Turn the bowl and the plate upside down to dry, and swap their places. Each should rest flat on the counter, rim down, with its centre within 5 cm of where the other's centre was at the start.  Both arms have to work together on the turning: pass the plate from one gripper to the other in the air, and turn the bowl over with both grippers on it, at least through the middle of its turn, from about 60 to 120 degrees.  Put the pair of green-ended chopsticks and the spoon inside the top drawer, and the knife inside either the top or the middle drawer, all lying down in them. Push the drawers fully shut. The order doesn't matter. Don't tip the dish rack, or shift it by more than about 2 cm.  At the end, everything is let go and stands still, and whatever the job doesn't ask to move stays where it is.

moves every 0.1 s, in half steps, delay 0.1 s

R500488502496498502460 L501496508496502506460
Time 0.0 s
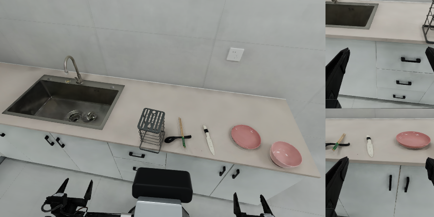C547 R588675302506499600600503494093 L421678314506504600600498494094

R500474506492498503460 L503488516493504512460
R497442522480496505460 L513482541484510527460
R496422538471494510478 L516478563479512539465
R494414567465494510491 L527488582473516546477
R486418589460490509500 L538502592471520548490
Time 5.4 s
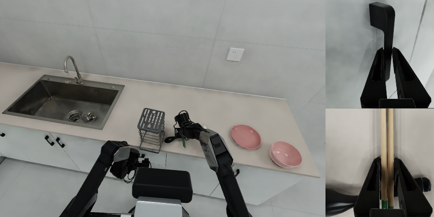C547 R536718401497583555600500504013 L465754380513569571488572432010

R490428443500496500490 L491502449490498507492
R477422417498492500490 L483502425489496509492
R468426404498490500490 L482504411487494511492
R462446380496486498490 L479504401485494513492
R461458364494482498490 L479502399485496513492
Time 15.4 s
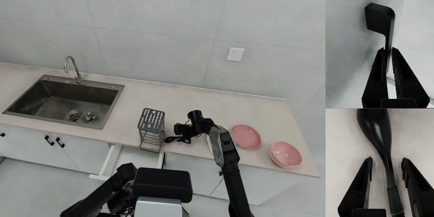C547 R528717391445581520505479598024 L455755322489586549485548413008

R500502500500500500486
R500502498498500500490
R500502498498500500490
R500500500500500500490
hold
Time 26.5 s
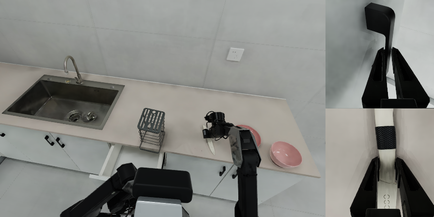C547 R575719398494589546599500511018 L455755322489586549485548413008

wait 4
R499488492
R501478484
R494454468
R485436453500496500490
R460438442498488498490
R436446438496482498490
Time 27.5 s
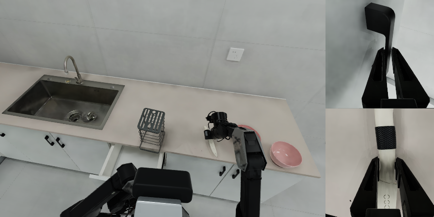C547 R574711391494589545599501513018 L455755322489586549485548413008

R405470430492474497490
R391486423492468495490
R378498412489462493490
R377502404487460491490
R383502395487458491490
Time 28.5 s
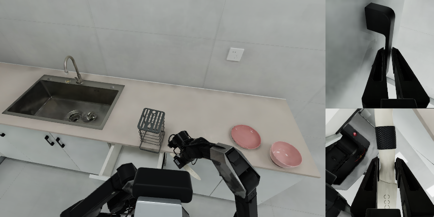C547 R527707346486597522575496566018 L455755322489586549485548413008

R425502427502468494490
R421504449506470498490
R411504488512478505490
R403506512515484509490
R393506547519490515490
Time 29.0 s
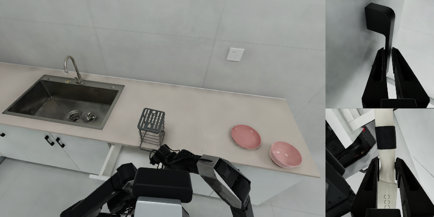C547 R509707333482596522558492581018 L455755322489586549485548413008

R388508567523496519490
R381510588526500524490
R380510594526502526490
R389532587524500523490
R401554575521498517490
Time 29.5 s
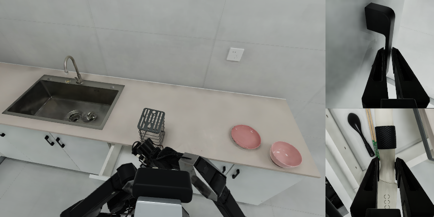C547 R482707351464584541558486580018 L455755322489586549485548413008

R427600549512496503490
R444632530506492496490
R467648516503492492490
R481648513505494490490
R495636514507498489490
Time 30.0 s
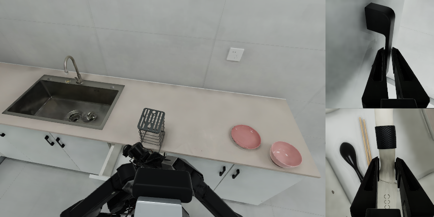C547 R468731362460579547555480581018 L455755322489586549485548413008

R499626516509500491490
R503612514510500493490
R503604514508500493490
R505584510506500494490
R503566510506500496490
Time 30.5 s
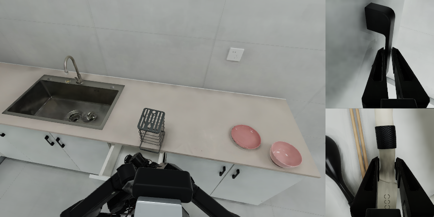C547 R468757365465578552553470580018 L455755322489586549485548413008

R502538504504500498514
R498514502502500500512
R496498502502500502510
R496496502
hold
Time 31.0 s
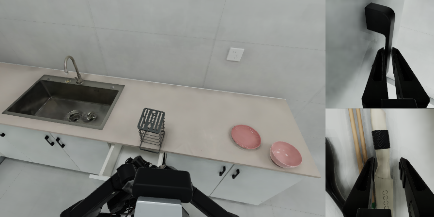C547 R468764366466577554552468579028 L455755322489586549485547413008

hold
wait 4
R502482496498500500500
R502462494496500502500
R501410486492500507500
R499370478489500509500
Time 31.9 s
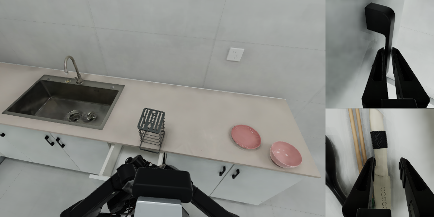C547 R469760365465578552552470580029 L455755322489586549485547413008

R501340478489500513500
R503330482491502515500
R521334483495506512500
R535342482497508510500
R560366470494512506511
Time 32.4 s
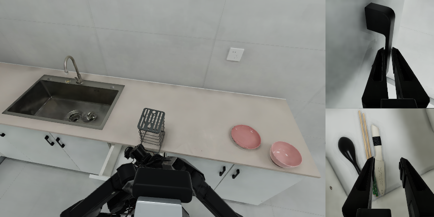C547 R471726360460579547556481581029 L455755322489586549485547413008

R577386459492516503511
R602426435486520493507 L503500510
R617452422481524487500 L505500520502502498493
R625472416481524483500 L511500549508504493493
R623476418483522483500 L515500577513502491493
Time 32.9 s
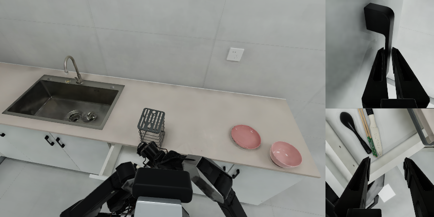C547 R493707347472586543569487571039 L455755323491587548483546413008

R620480438485522487500 L517500603517498489493
R618482458489522489500 L522500617519498487493
R614486491491526491500 L522498623521500487493
R613488513494528494500 L522498623521500485492
R609488543496530498500 L526502619519500485492
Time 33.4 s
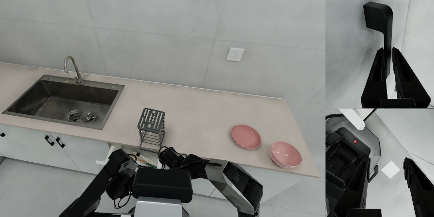C547 R521704336489592537580486559039 L458755344499583556482555419009

R610488561498530500500 L530504614519500485492
R616488583500530504500 L527502608517502487492
R620488590502530504500 L525502599515504487492
R628486588504532504500 L522500587513504489492
R630486584506532506500 L519498579513504489492
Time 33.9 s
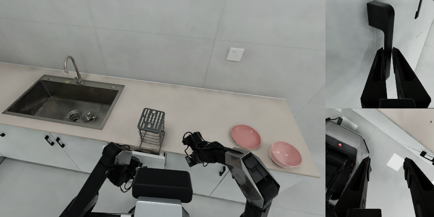C547 R548702353498592538591486539039 L463755367507575565486566426009

R637486573506530504500 L514498567511504491492
R643486565506530504500 L512496561510502493492
R648488550506530502500 L509496551510502495492
R653488540508528501500 L509496548510502495492
R654488526508528501500 L506498532508500497492
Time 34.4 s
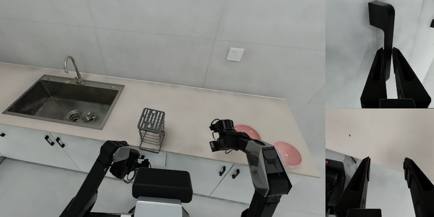C547 R581698368505590543598486517039 L465755379512572569487570429010

R657486516508528499500 L505496522
R657486504506528498500 L505496514
R656486494506528498500 L505496514
R655488482508526497500 L505496514
R652488472508526495500 L505498514
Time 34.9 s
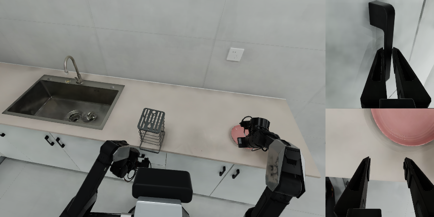C547 R617695370516587546599484495039 L465755380512571569488570430010

R648488460506526496500 L505498514
R639486455506524496500 L505498514
R604490461504520496500 L505498514
R570494471504514498500 L505498514
R531498488 L505496514
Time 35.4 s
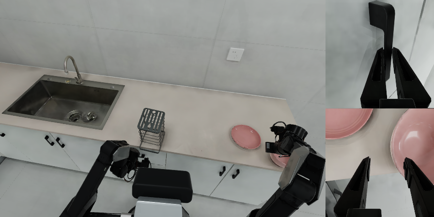C547 R647692361528585545595481477039 L465755380512571569488570430010

R514500497 L505498514
R504500502 L505498514
L505498514
L505498514
L505498514
L505498514
L505498514
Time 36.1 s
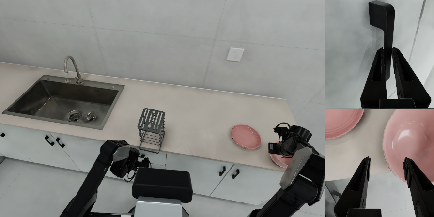C547 R650692360529584546595481476039 L465755380512571569488570430010

L505498514
L505498514
L505498514
L505498514
L505498514
R505514508 L505498514504500498519
R511528517 L505498514504500498519
R516548525 L505496512504500498515
R518558529 L505486516506500496500
R514554525 L505482510506500496500
R511544519 L502478506506500498500
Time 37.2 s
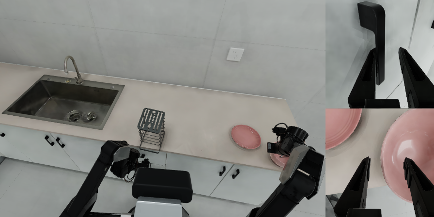C547 R654700365529584546595481475039 L465757380512572568486569429026

R509536515 L501464492506500498500
R509530515 L499454478506500498500
R503520510 L498450468
R500510504 L498456462
L500466472
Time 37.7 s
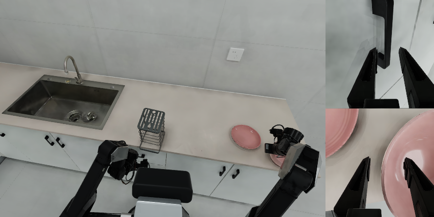C547 R656707368529584545595481476039 L463749376512570570487571431026

L501476482
R498498502500500498461 L501486492
R498496502500500498461 L502492496
R498498500500500500474 L502492500
R500500498498500500493 L502494500
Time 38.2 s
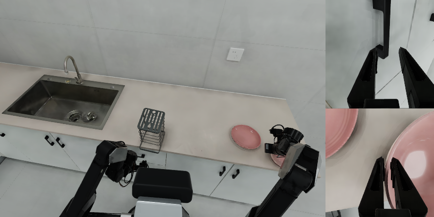C547 R656707368529584546595481475006 L463746372512570570486571431026

L504494502
L504494502
L502496502
L502498500
L500498500
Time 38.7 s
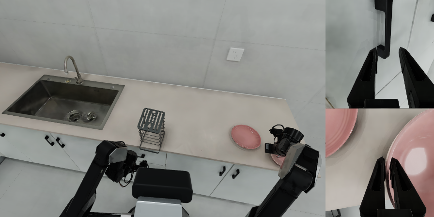C547 R656707368529584545595481475006 L463745373513570570487572431026

hold
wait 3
R496488500
R494476502
R472456502502494500496
R454436501504488498496
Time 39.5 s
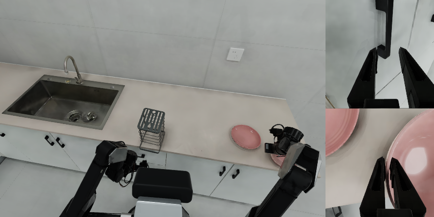C547 R655705368528585544595481476006 L463745373513570571487572431026

R415438492504472498496
R387452481502460500496
R360472471500454502496
R350476470500450500496
R344482476502446500496
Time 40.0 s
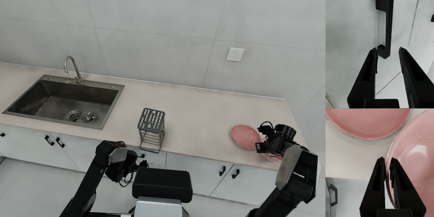C547 R631695365515585551598481503006 L463745373513570571487572432026

R345484486502446500496
R347496492502444500496
R347504496502440502496
R348514502500438502496
R348518508500436500496
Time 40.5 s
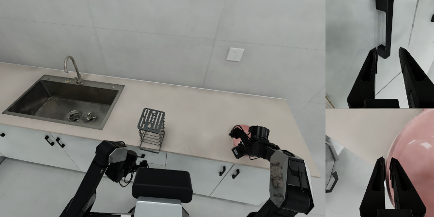C547 R595694362489584553586481548005 L463745373513570571487572432026

R357526513500440500496
R369536517498448500496
R409542516498468500496
R443548510500484502496
R474548500
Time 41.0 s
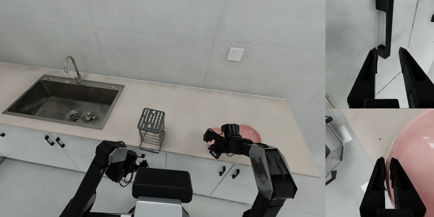C547 R567701366470584545560480578005 L463745373513570571487572432026

R490542495
R496524494496500500522
R496510496498500500522
R498504496500500500516
R498504496
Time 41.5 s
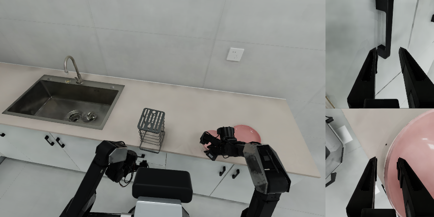C547 R565706366469584545559480578024 L463745373513570571487572432026

R500504494
R500504494
R500502496
hold
hold
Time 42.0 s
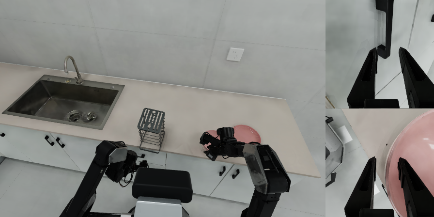C547 R564707366469584545559480578025 L463745373513570571487572432026

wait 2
R504490494
R507478488
R519456477498506504495
R524440470497512508495
R528440470491528515500
R526446472489542521500
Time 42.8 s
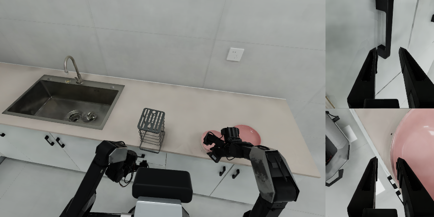C547 R567700360469585542564486575021 L463745373513570571487572432026

R524460470486548527500
R522468470484550529500
R524478470482552527500
R526484474482554525500
R529488482484554525500
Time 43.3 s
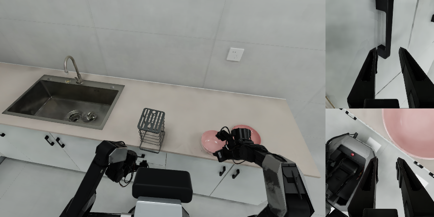C547 R572692353468584544591514540021 L463745373513570571487572432026

R531492490485554523500
R536498500487556521500
R541504507487558521500
R547510517491560519500
R552514525493560516500
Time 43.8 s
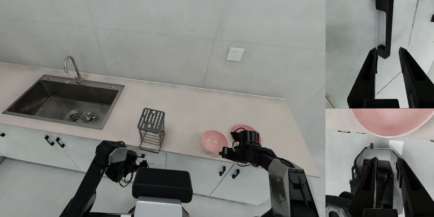C547 R580691352473584548593536489021 L463745373513570571487572432026

R556518528495560514500
R560524530495562514500
R562524530497562516500
R564524528499560518500
R566524524501560518500
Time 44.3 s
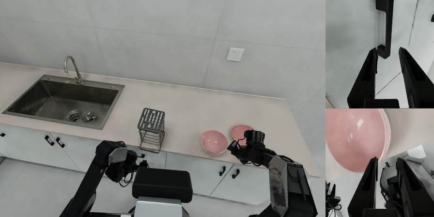C547 R593694359489582556567548443021 L463745373513570571487572432026

R566524522501560518500
R565524518503560518500
R567522516505560518500
R567522512505560520500
R567522512507560520500
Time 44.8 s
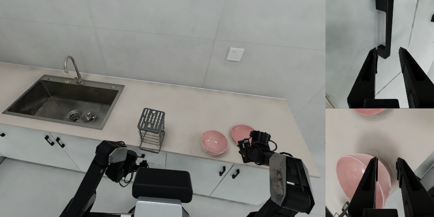C547 R608698364506579560520558421021 L463745373513570571487572432026

R567520508509558517500
R562522504509554517500
R548516501507540514500
R534514500505526508500
R518508499502512504500
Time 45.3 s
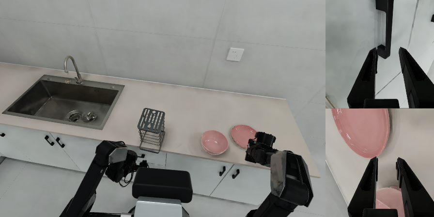C547 R621702366521577561477564427021 L463745373513570571487572432026

R508506499
R506504500
R504504500
R504502500
R504502500
R504502500
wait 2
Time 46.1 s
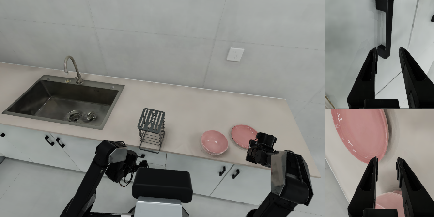C547 R622703366522577560473564428021 L463745373513570571487572432026

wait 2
R503512512
R505526522
R508544532
R508552538
R508548534
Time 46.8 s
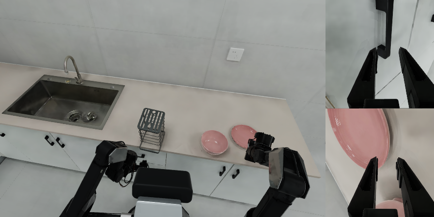C547 R624708370522576561473565428021 L463745373513570571487572432026

R508540528
R506530524
R506526524
R503516514500500500479
R500508506500500500479
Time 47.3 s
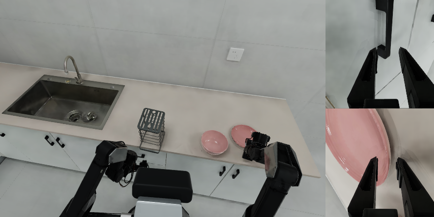C547 R626716376522577560473564428016 L463745373513570571487572432026

R498500504500500500491
R498498504
R500496504
R500494502
R500496502
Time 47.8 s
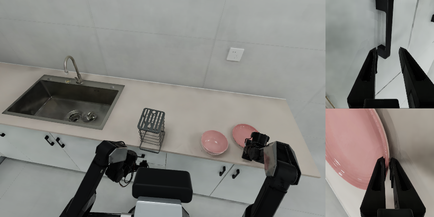C547 R626717376522577559473563428005 L463745373513570571487572432026

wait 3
R500486500 L513488489498502496500
R500474498 L525476480496504494500
R494444496502496498496 L551444451493512486500
R490420497504490496496 L569422427489518481500
R472404504509476491496 L574410413486520477500
R458400509511464487496 L570410413486518477500
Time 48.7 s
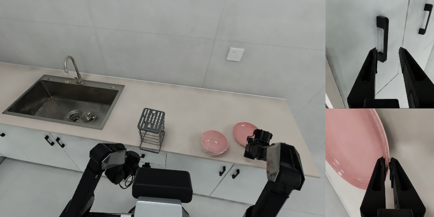C547 R625708375520578560477563426005 L473735362524573564489568427026

R441406512513454483496 L563418420486514475500
R433408514515448481496 L561422426484512473500
R429410511517444479496 L556424440482508473500
R428412507517444477496 L557424450482506473500
R430416499519448477496 L562416468482502469514
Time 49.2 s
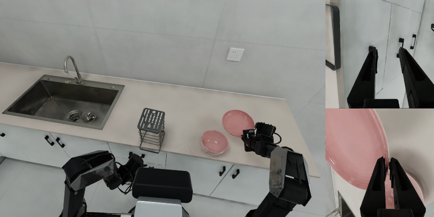C547 R610688377503569572519570432005 L486717344545575549496557418026

R429418495521448477496 L563416476480498469514
R429426489521450477496 L564406492478494469508
R431430486523452476496 L566402502478492467500
R433436482523452476496 L567390518478488465500
R434442478523454478496 L566386526478488465500
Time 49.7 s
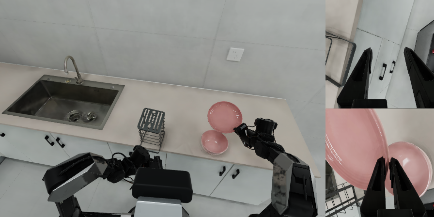C547 R594672376482558579560570461005 L501697340561570537514537408039

R436448474525456478496 L563374540476484464500
R438452472527458478496 L557366550474482464500
R440462468527460478496 L548358555474482464500
R442468468525460478496 L540354554474482464500
R442472466527460478496 L525358544472484466500
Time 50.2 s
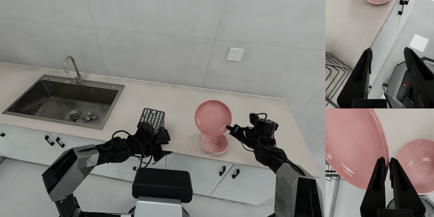C547 R580660371463546580580560503005 L514666348576557531534506406039

R443472464529462478496 L514358535472486466500
R445474459529462480496 L506392524480490473500
R447474457529464480496 L501426516489494483500
R451476459529466480496 L499472508494498494500
R453478457529468482496 L500496506
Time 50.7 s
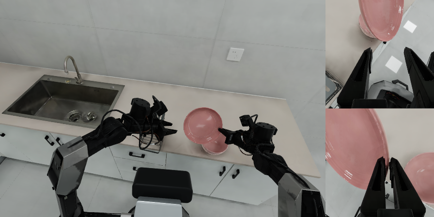C547 R567654363445535576582537542005 L517640354585544529541480411039

R466484468521476489496 L502504504
R476490475514484493496 L502504502
R489496487506492496496 L502504502
R493500492
R498502494
